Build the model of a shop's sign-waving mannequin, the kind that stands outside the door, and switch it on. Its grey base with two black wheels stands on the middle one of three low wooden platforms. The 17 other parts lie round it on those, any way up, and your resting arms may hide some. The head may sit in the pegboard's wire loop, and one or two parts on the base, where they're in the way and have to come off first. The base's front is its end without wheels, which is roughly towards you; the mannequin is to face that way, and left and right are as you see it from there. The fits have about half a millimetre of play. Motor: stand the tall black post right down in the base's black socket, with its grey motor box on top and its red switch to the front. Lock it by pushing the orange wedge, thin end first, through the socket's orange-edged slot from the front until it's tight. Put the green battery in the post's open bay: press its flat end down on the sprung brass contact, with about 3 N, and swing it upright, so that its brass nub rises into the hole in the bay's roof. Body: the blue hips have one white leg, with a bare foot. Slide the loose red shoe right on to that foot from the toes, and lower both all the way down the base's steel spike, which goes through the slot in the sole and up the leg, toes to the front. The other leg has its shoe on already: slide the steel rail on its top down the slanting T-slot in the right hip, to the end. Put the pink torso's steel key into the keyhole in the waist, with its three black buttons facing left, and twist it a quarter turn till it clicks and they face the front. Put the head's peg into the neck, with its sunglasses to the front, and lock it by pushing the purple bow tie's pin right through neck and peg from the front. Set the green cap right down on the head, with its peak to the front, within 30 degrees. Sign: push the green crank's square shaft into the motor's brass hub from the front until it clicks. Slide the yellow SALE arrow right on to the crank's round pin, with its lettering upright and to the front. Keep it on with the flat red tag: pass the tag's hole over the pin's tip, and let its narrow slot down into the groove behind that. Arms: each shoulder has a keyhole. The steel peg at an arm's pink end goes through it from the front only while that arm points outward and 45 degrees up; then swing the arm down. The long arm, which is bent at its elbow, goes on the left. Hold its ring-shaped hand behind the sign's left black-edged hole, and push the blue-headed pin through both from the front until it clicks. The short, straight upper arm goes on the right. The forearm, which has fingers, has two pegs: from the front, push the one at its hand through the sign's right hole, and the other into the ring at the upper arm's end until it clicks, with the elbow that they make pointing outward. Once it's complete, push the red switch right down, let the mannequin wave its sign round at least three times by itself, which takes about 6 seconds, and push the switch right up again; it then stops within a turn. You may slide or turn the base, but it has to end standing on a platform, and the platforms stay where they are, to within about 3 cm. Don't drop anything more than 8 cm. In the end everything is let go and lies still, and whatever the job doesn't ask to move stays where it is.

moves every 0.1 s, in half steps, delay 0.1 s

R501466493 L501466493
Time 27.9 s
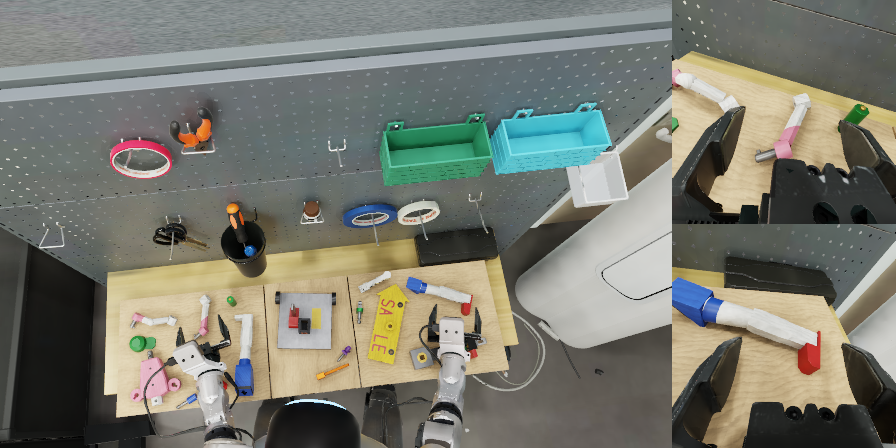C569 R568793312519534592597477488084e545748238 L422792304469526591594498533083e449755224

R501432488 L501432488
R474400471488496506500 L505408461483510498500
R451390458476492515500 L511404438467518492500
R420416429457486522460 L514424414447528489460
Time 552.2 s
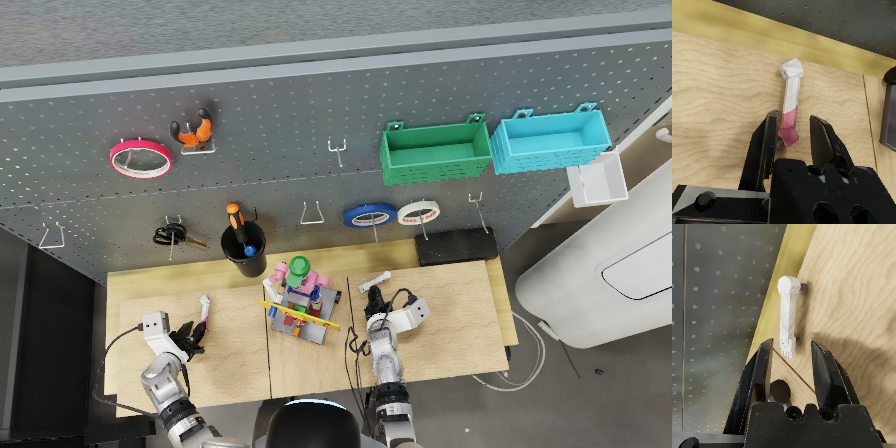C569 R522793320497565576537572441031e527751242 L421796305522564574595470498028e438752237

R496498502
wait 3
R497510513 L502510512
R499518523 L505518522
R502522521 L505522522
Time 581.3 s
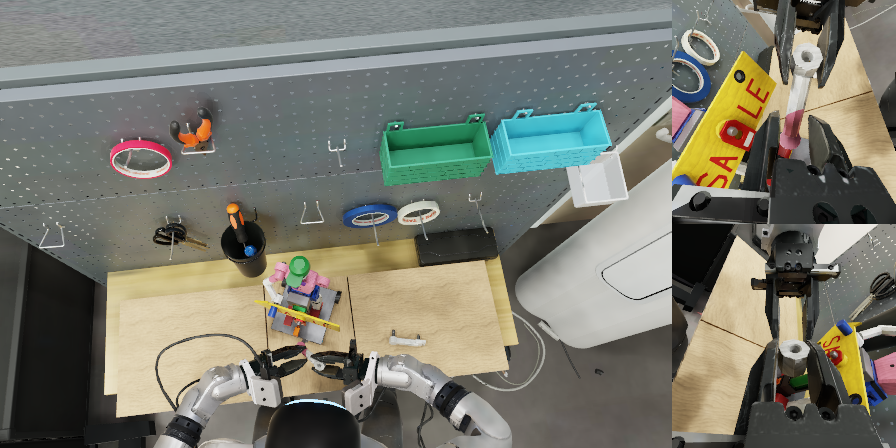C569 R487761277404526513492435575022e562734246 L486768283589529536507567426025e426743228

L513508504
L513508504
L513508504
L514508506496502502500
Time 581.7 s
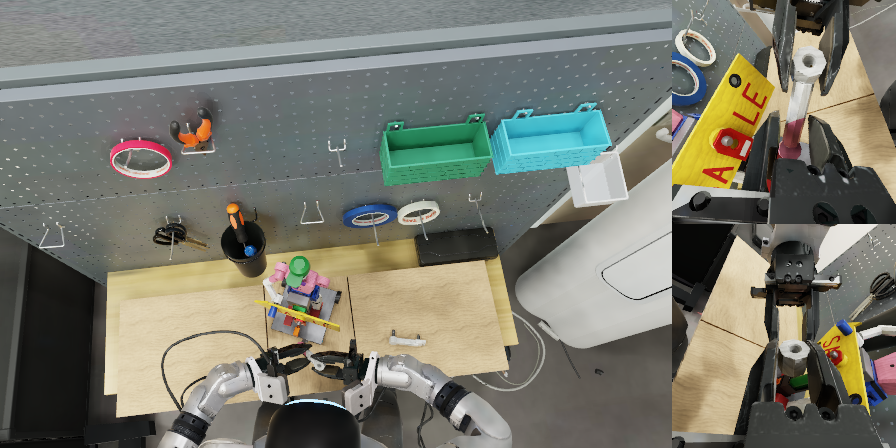C569 R487761277404526513492435575022e562734246 L489769283589530535507566426025e427745229

L510506506
L506504503
hold
hold
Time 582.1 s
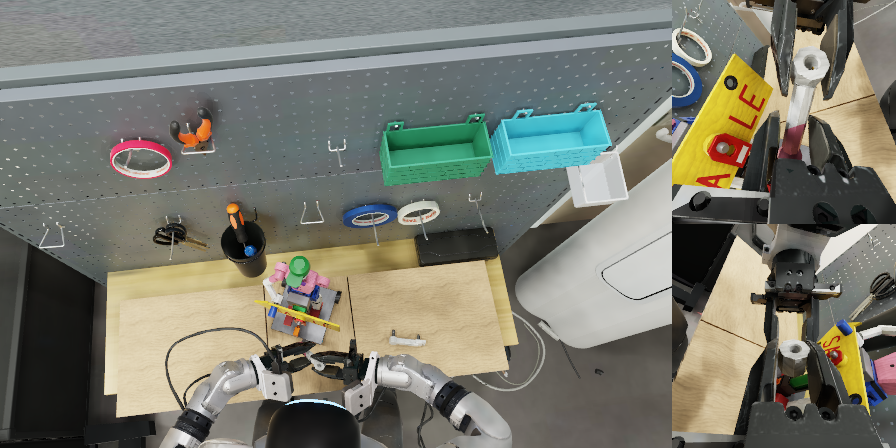C569 R487761277404526513492435575022e562734246 L490769284589531534506566425025e428745230

hold
L501500502500500500474
L500500500500500500474
L500500500500500500485
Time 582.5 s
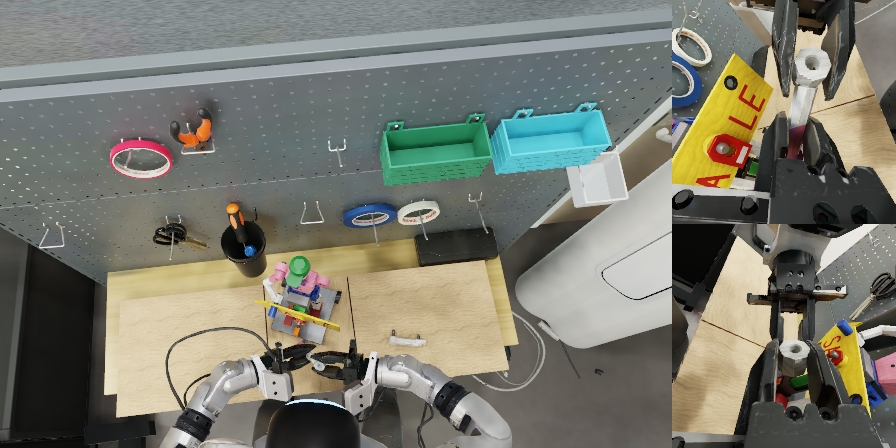C569 R487761277404526512492435575022e562734246 L490769284589531534506566425014e428745230

L500500500500500500486
L500500500500500500486
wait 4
R500500500500500500514
R500498500500500500512
R500500500502500499510
hold
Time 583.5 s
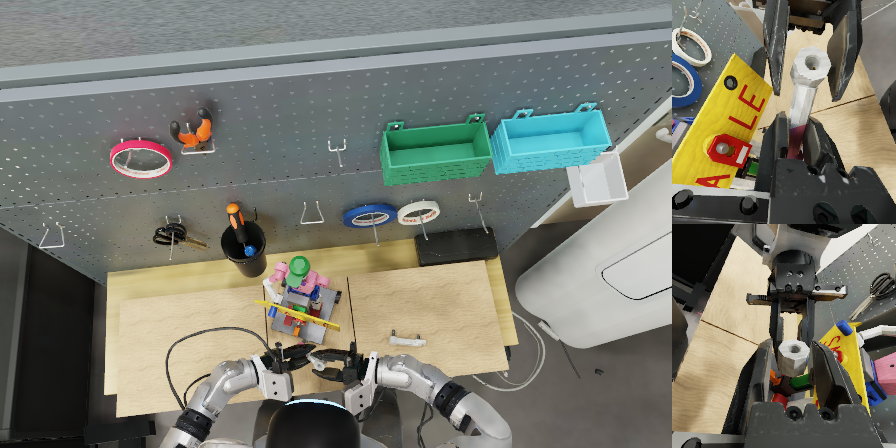C569 R487761277404526512492435575033e562734245 L490769284589531534506566425014e428745230

hold
hold
R512498498
R523496497
R522494495
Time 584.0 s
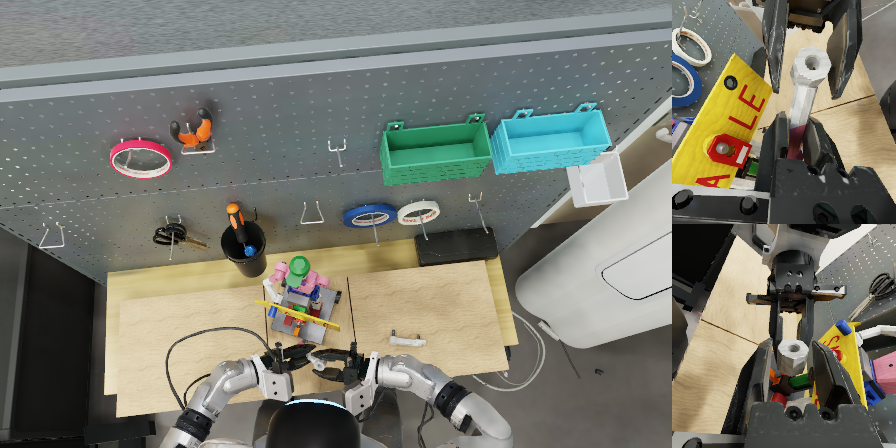C569 R489761277404527513492434575033e563733245 L490769284589531534506566425014e428745230

R518494495
R519492497
R521494496
R519494497
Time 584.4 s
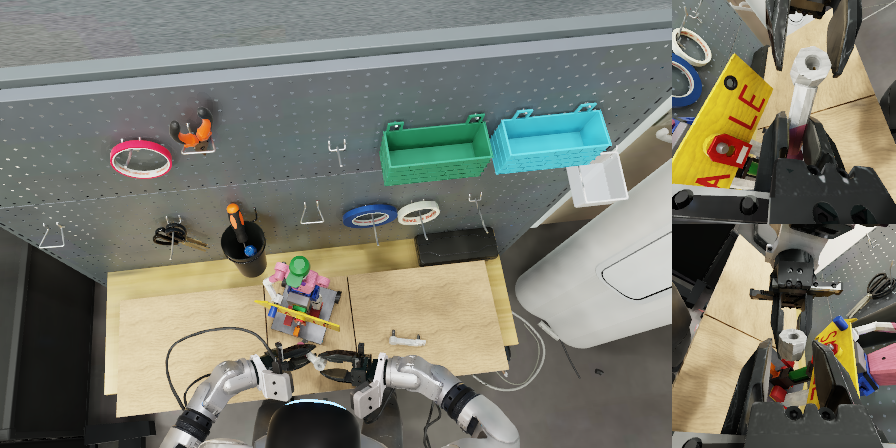C569 R492759276404527512491434574033e565731244 L490769284589531534506566425014e428745230

R517496498
R517494498
R517496498
R513500500
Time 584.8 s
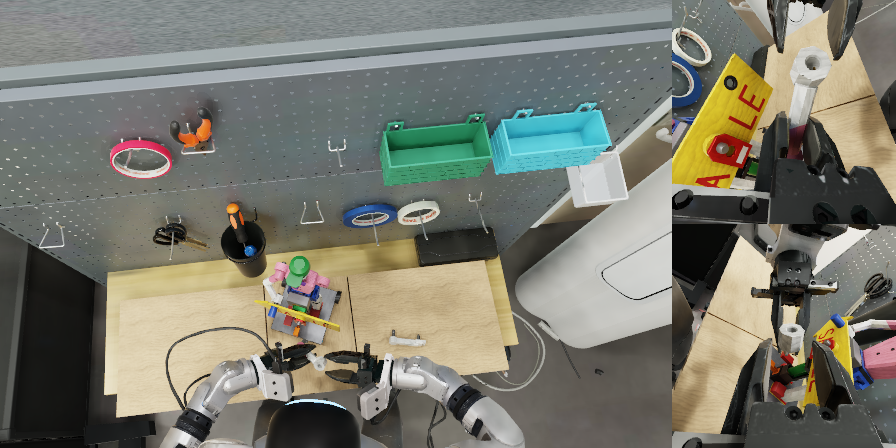C569 R494759276404526512491434574033e566730243 L490769284589531534506566425014e428745230

R507500501
R505502502
R504502500
R504502500
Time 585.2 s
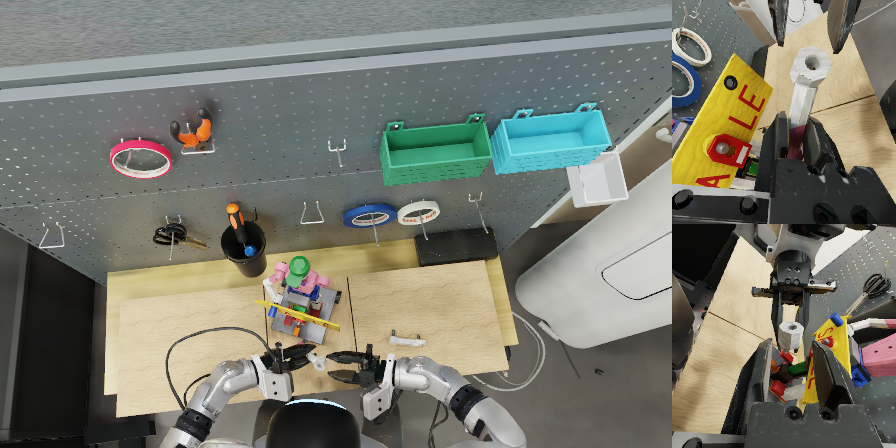C569 R495758276404526512492434574033e567729242 L490769284589531534506566425014e428745228

R504502500
R503502501
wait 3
R516486514491516509500 L491478482502492483490
R532472526484528517500 L479456464506484468490
R544460547475542531500 L479412477525480453490
R546454559472548537500 L487378505543480448490
R542462573469552545500 L504366534557482450490
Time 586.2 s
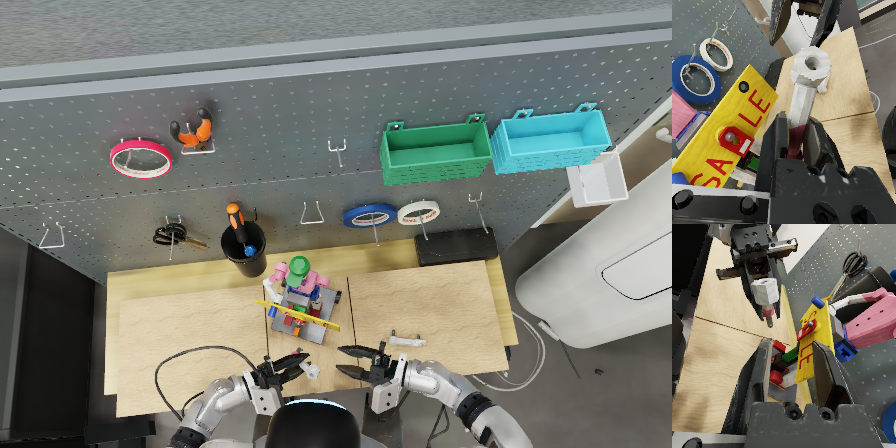C569 R501754281406515530517445582033e568729239 L487759281589507546529569434014e429745223

R539474579469552545500 L515372546561486457490
R534482584470550547500 L528394567558482456490
R536486583470550547500 L531422577548476453490
R536488583470550547500 L534452566533480458490
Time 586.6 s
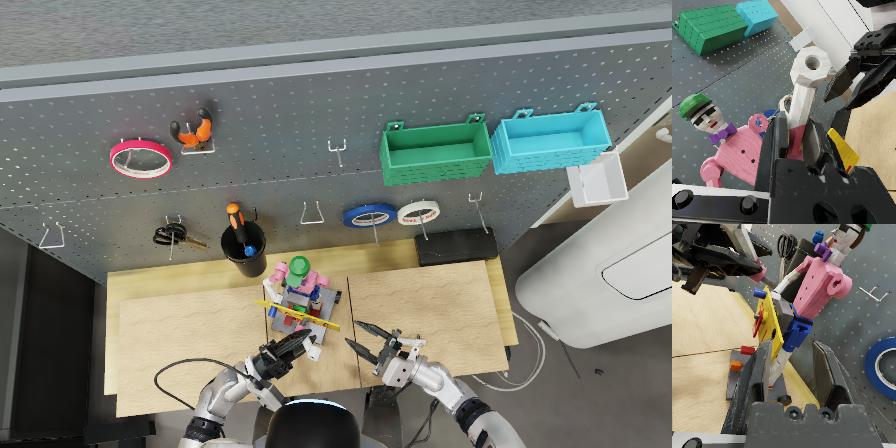C569 R507750295417498555553470579033e566732238 L491737293578464552558574466014e437751229

R538490582468550546500 L536472547522488468490
R533492568474542536500 L523490522512494485490
R526494554479534529500 L513500507505498493490
R513494529489518517500 L504502498
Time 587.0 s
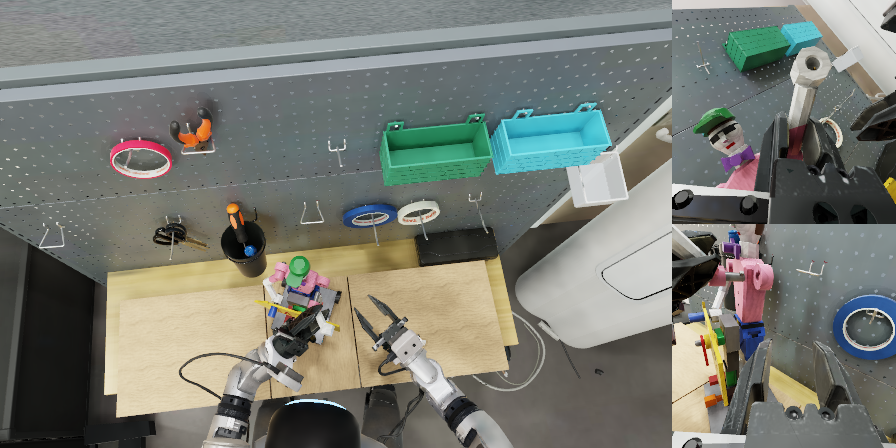C569 R512749307436491576577498564033e563736238 L495734299569449552569569477015e447755236

R505496513495506507500 L504498498
R500496504 L504496498
R498496501 L505496497
R498494501 L505496497
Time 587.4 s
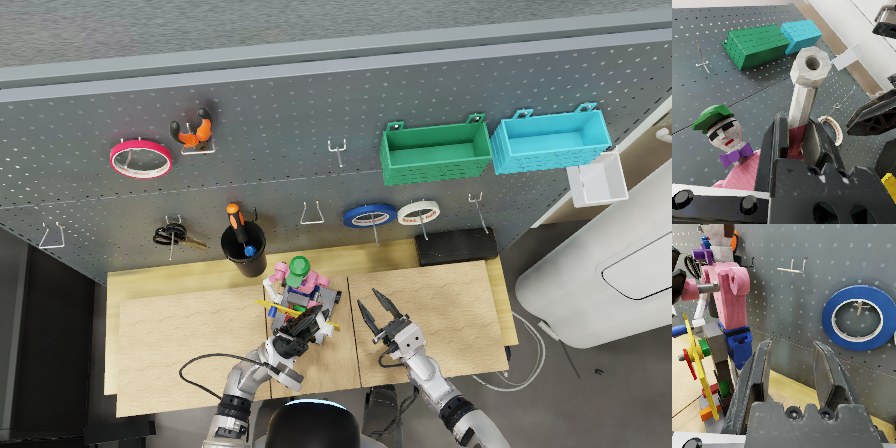C569 R513749308439492579579503561033e563737239 L495734299568449552569569477015e447755236

R498494501 L505496497
R497496499 L504496498
R496496500 L504496498
R496496500 L504494498
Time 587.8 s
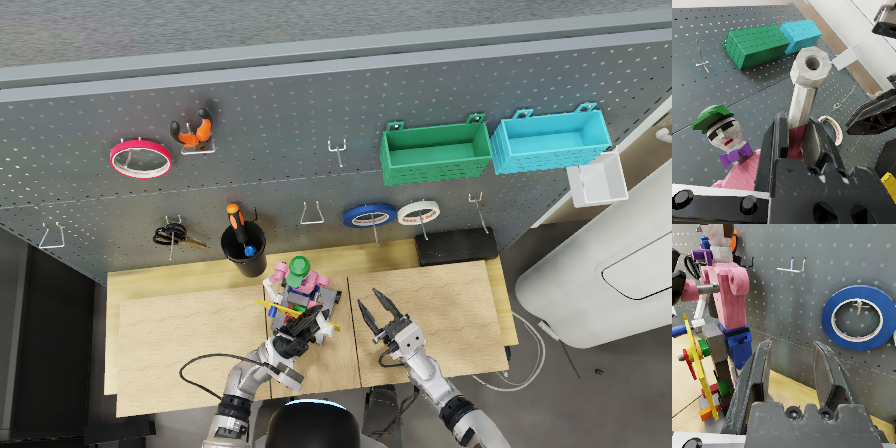C569 R513749308439492579579503561033e563737239 L495734299568449552569569477015e447755237

R497496499 L504494498
R497496499 L504494498
R496496500 L505494497
R497496499 L504494498
R497496499 L506490499502504499490
R497496499 L510486502504508500490
R496496500 L507486501504506500490
R496496500 L504490500502506499490
R497496499 L503494496
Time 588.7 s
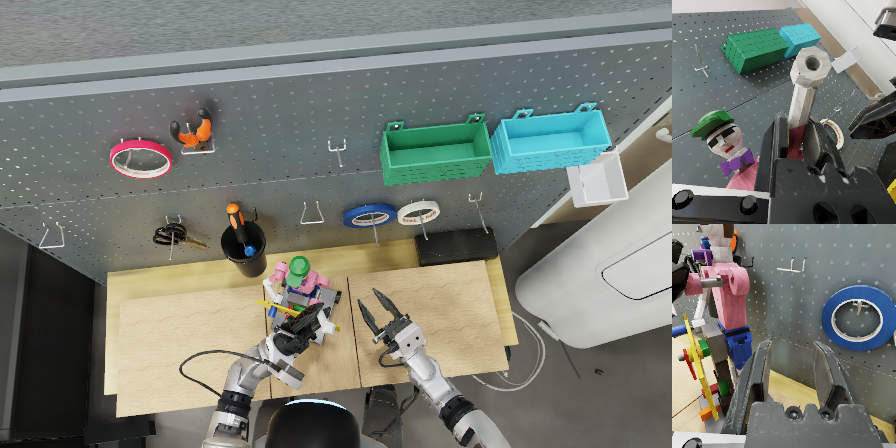C569 R513749308439492579579503561033e563737239 L496733300570449550568570477015e447755238

R497496499 L504494495
R497496499 L504494495
R497496499 L504494495
R496496500 L504494495
R497496499 L504494495
L503494496
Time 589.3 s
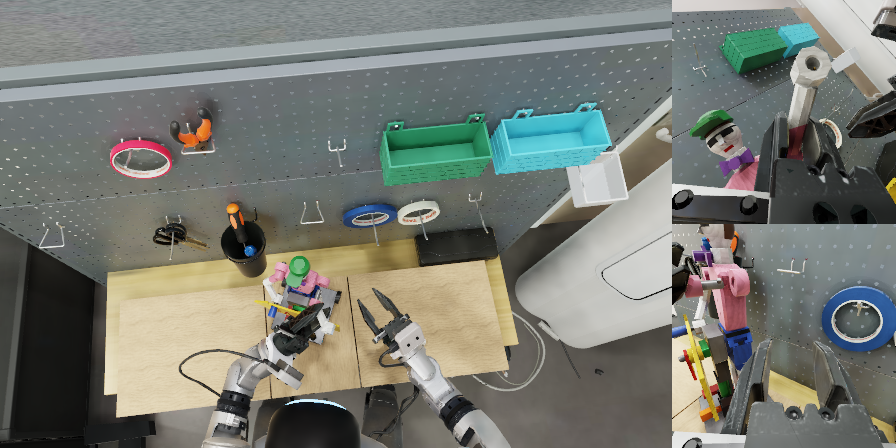C569 R513748308439491579579503562033e563737239 L495733300570449550567570476015e447755238

L504494495
L504494498
L502494499
L502494499
L501494502
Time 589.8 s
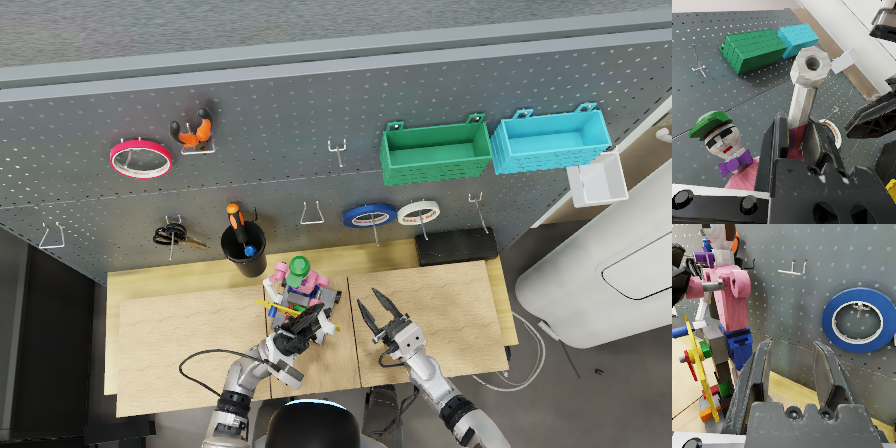C569 R513748308439491578579502562033e563737239 L496733299570449550568570476015e447755238

L503496505503500496490
L502496504
hold
hold
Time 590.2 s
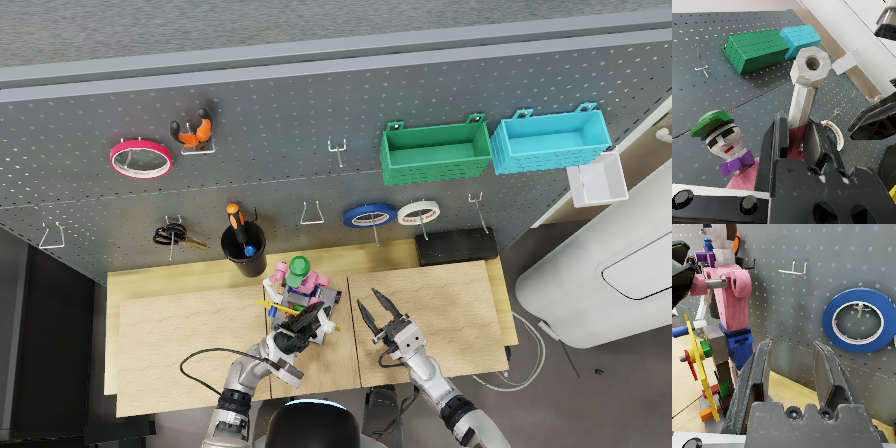C569 R513748308438491578579502562033e563737239 L496733300570448549569569476015e447755239

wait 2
L503502505498500501490
L504504512
L504506512497500504490
L503504505
L501502502
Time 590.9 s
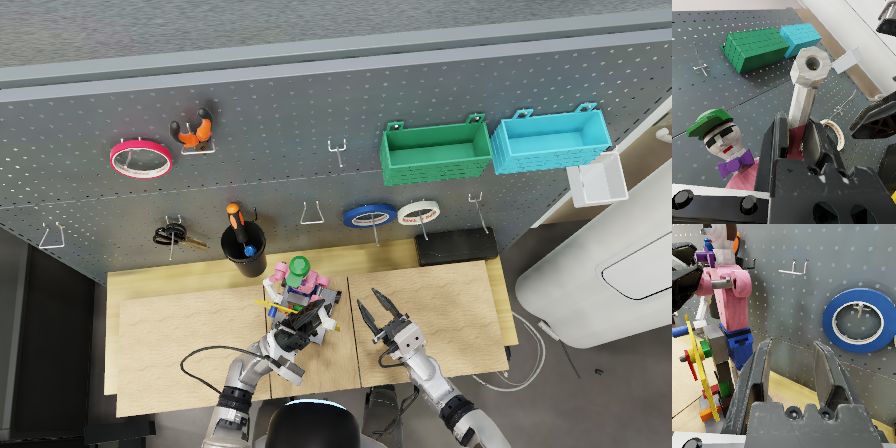C569 R513748308438491578578502562033e563737239 L496733301570449550568570476015e447755240

hold
hold
hold
L502498504
L504496507
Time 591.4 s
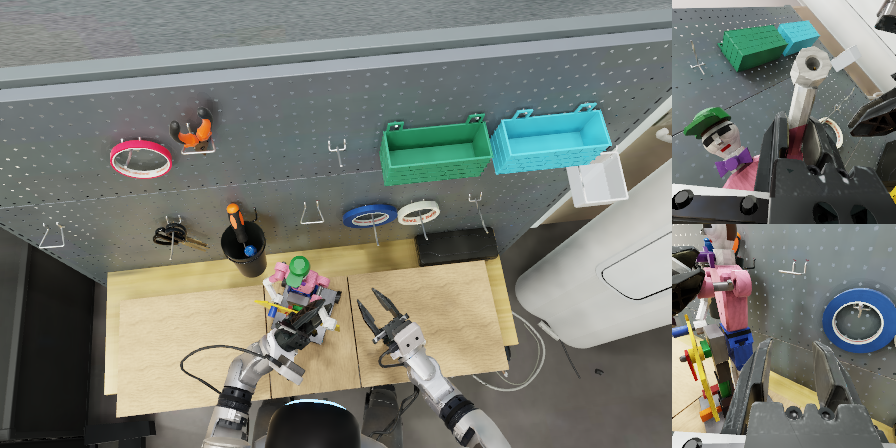C569 R513748308438491578578502562033e563737239 L496733301570449550567570476015e447755240

L504498512
L504502512
L502502508
L502502504
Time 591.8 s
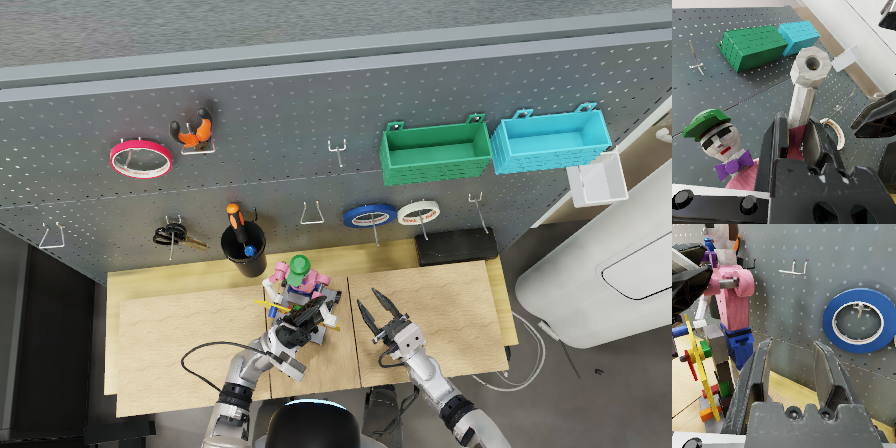C569 R513748308438491578578502562033e563737239 L497733303571450550567570476015e447755242

hold
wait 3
L503500505500498500490
L505500509500496500490
L506500511500494500490
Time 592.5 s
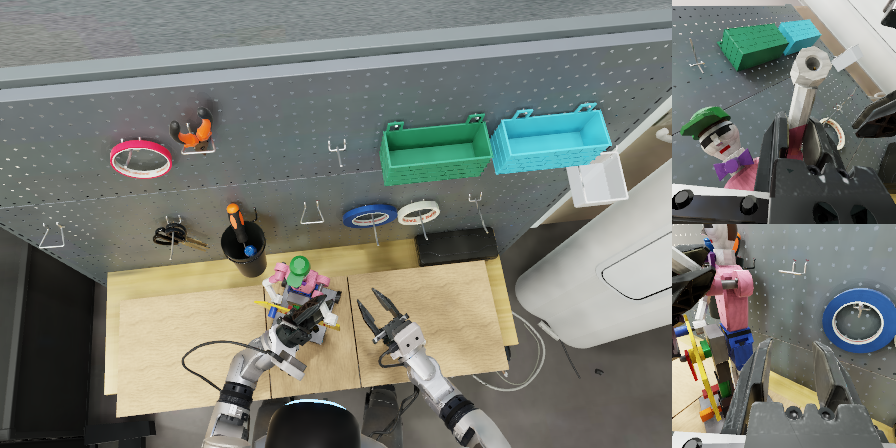C569 R513748308438491578578502562033e563737239 L497733304570449551568569476015e448755242

L506502511501494502490
L504502507
L503502505
hold
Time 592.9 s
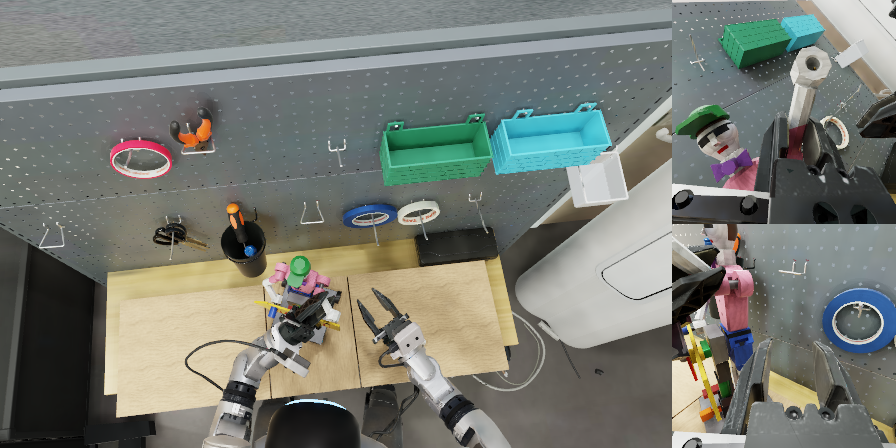C569 R513748308438491578578502562033e563737239 L498733305569449552568570478015e449755242

hold
hold
hold
L502500504
L505500509
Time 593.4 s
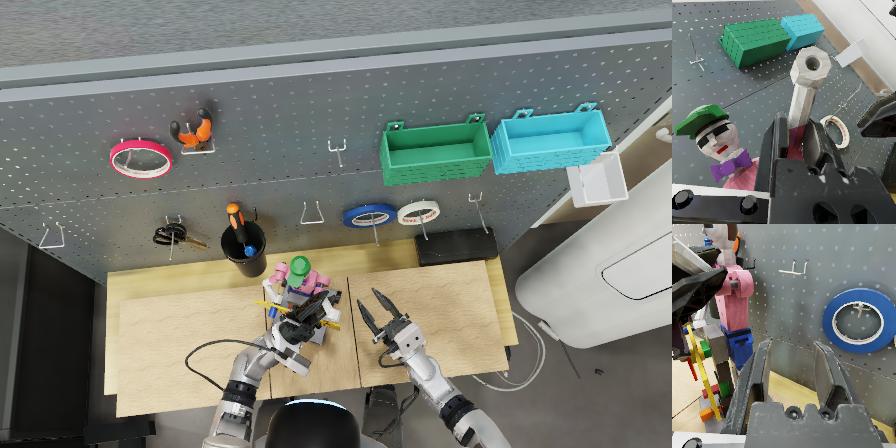C569 R513748308438491578578502562033e563737239 L498733305569449552568570478015e449755243

L504500512
L505502513
L504500507
hold
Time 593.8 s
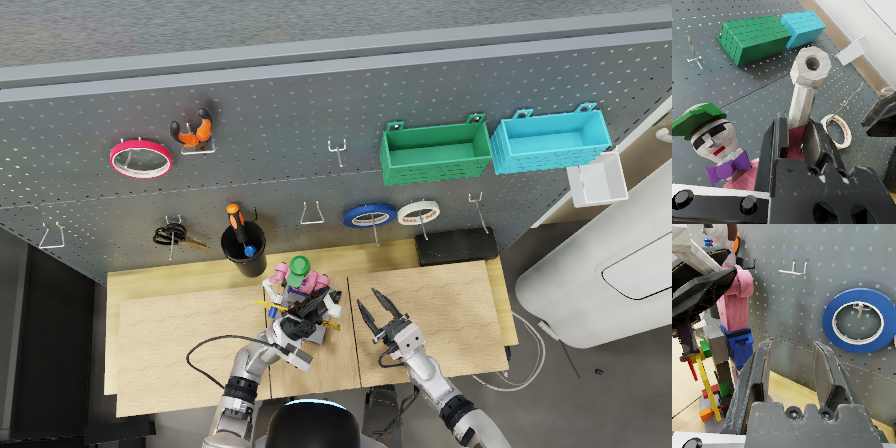C569 R513748308438491578578502562033e563737239 L498733308569450552568570479015e449755245

hold
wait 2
L504504498503502514490
L507508496508502529490
L510510497512500541490
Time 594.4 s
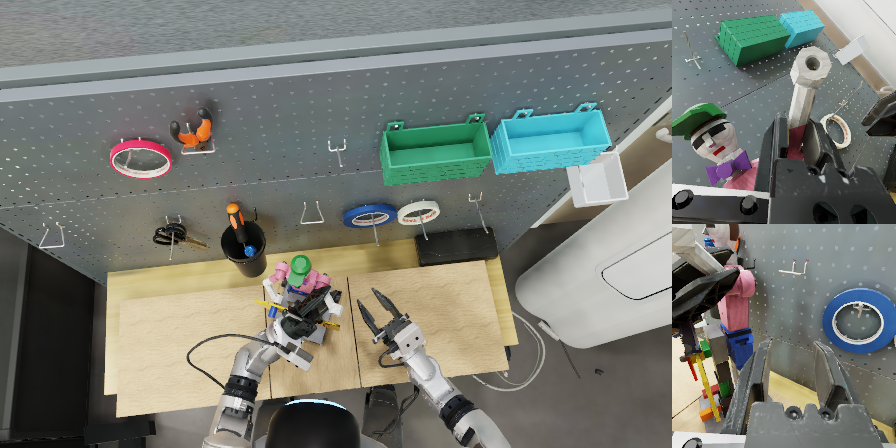C569 R513748308438491578578502562033e563737239 L499734307572453551563575479015e448754245

L508510498513500543490
L506510499513498543490
L504512500513500543490
L504512500513498543490
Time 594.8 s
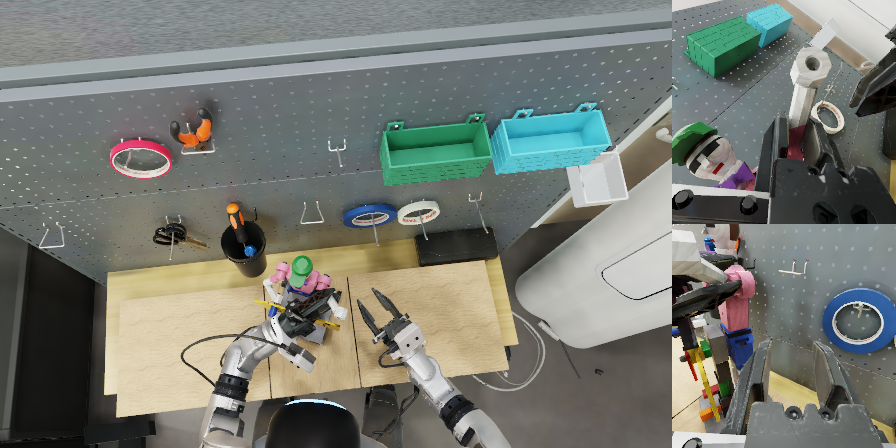C569 R513748308438491578578502562033e563737239 L501736307582469548542589485015e445753246

L503512501514500545490
L502512499513498543490
L500514500514498545490
L500512500513498543490
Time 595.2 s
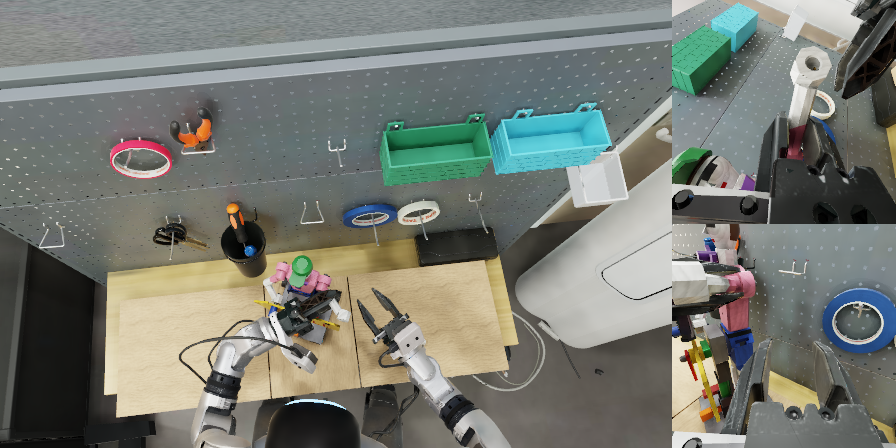C569 R513748308438491578578502562033e563737239 L501739307588487546518598492015e441752247

L498512501513500543490
L496514502513500543490
L496514502513498543490
L496514502513498543490
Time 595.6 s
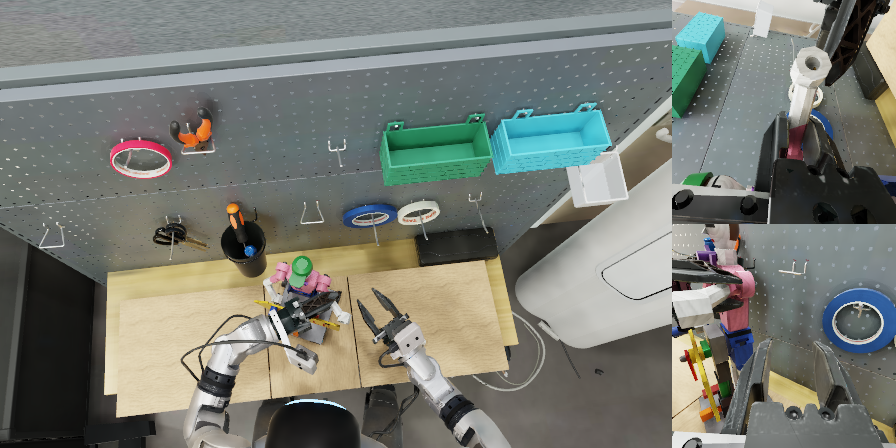C569 R513748308438491578578502562033e563737239 L501741306589507545492600500015e438750249

L495512503513498543490
L494514501513500543490
L494514501513500543490
L495508503508500529490
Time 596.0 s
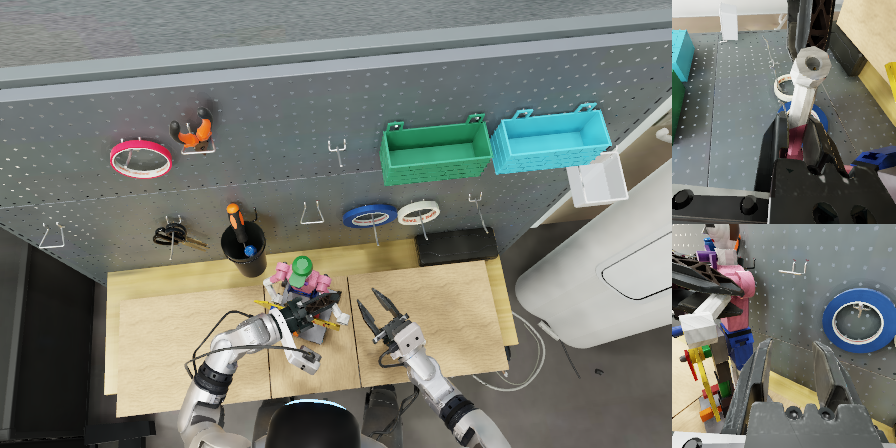C569 R513748308438491578578502562033e563737239 L501744307585525546468594508015e437748252

L496504502505498513490
hold
hold
hold
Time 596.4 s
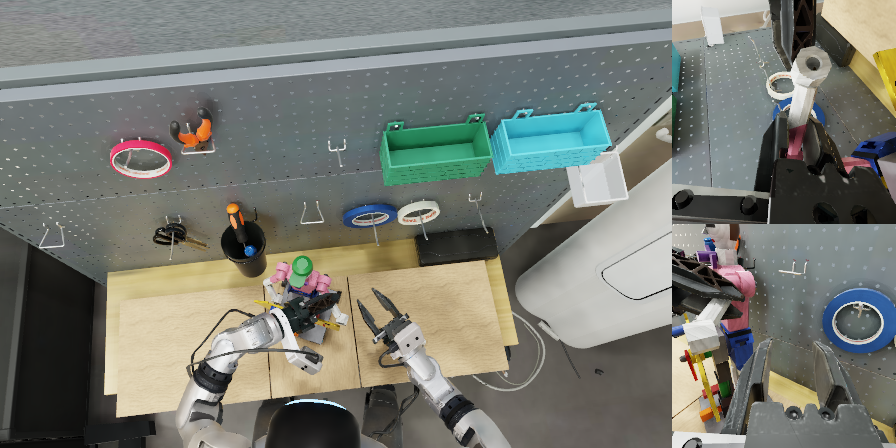C569 R513748308438491578578502562033e563736239 L501745307583530547462592509015e436747253

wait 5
R512514501491494482500
R523526501481488467500
R537542501467480449500
R538552499459478442500
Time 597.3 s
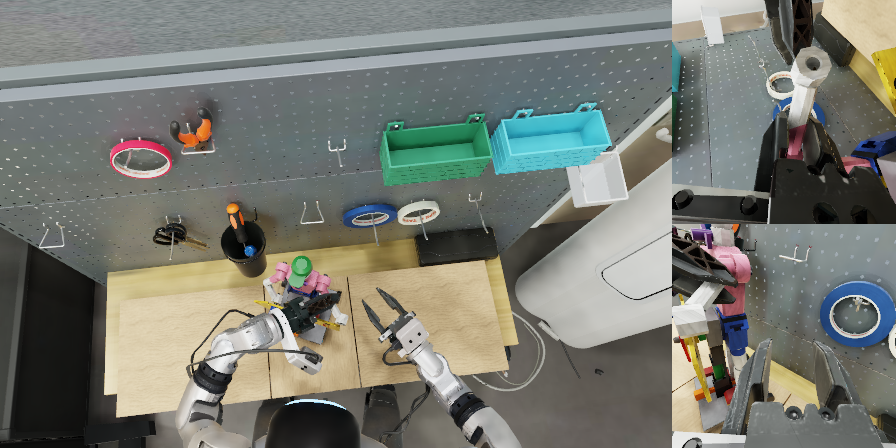C569 R517751309433509574574493567033e567729240 L501745307583529548462592509015e436747253

R544560498454476436500
R545564495454476436500
R551566494451478435500
R554568492452480433500
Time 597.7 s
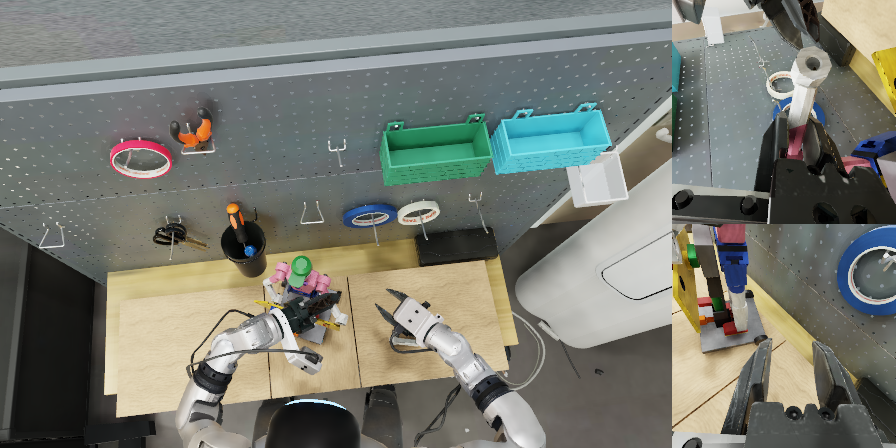C569 R523759309434551555556485581033e570718246 L501745307583529548462592509015e436747253

R554576483453480430500
R549582473453478430500
R542586465451478431500
R542584463452478428500
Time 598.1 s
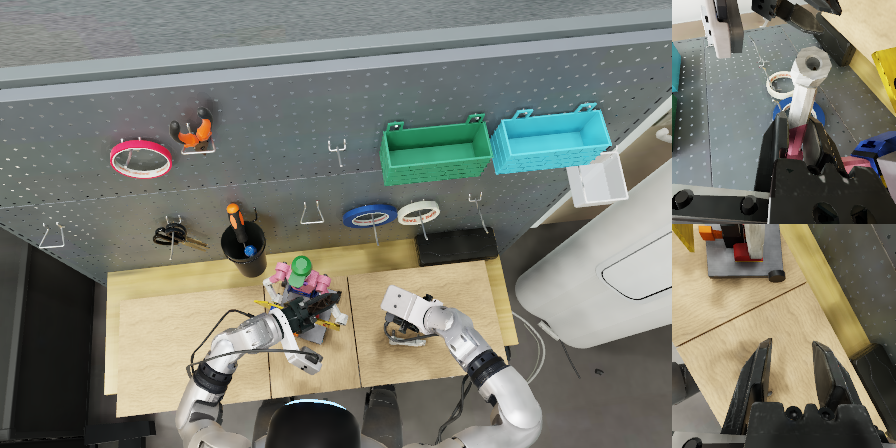C569 R528770306454585527536490593033e566714256 L501745307583529548462592509015e436747253

R543582462452478428500
R544580464453478427500
R548578466453478427500
R549574468455478426500
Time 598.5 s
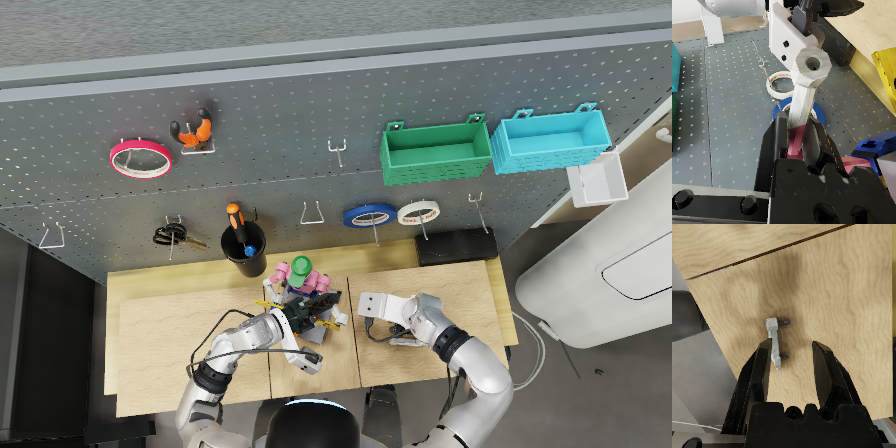C569 R530784299490599495517507598033e555717267 L501745307583529548462592509015e436747253

R552556478465484437500
R547540487476488449500
R538518499489494470500
R526504507498498483500
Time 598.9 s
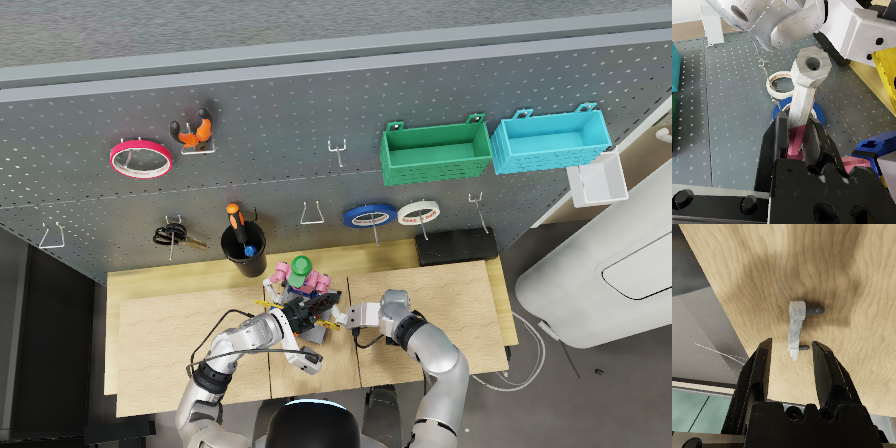C569 R533793294519596477510521597033e542722273 L501745307583529548462592509015e436747253

R520496508501502493500
R510496506
R508496507
R506496508
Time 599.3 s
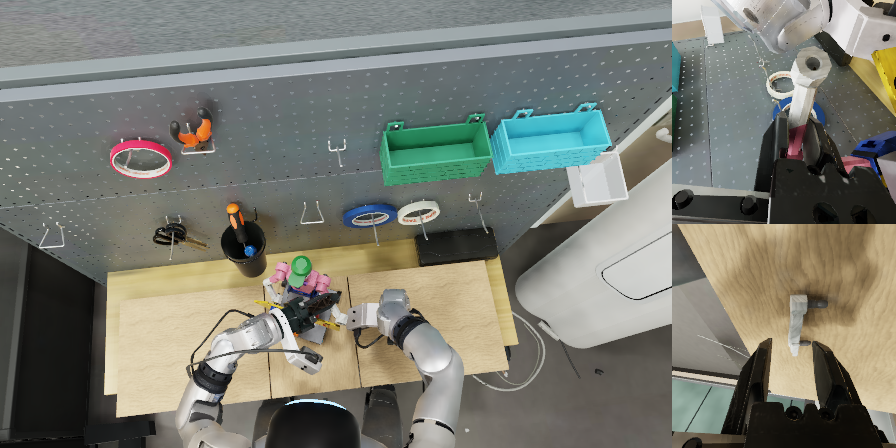C569 R535793295521595477511521597033e541722273 L501745307583529548462592509015e436747253

R506496508
R509496509
R506496508
R506496508
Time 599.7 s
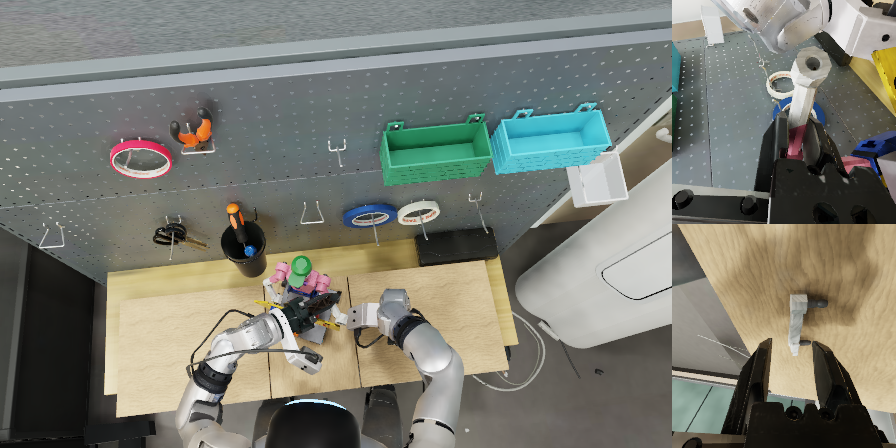C569 R535793295521595477511522597033e541722273 L501745307583529548462592509015e436747253

R506496508
R506496508
R506496508
R506498508
R506498508
R505496506
R505496506
